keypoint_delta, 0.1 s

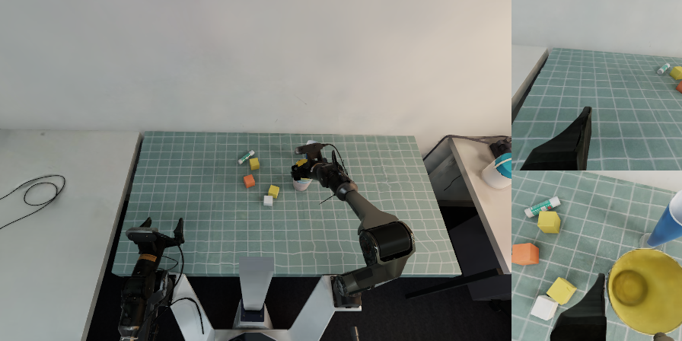R 179 881 527, -14 81 57, 96 -2 27, 75. L -287 870 319, 10 32 94, 99 -11 -7, 100. Camera 1022, 0 86 51, 100 0 0

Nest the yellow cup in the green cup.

R500500500507500502493500498 L500500500
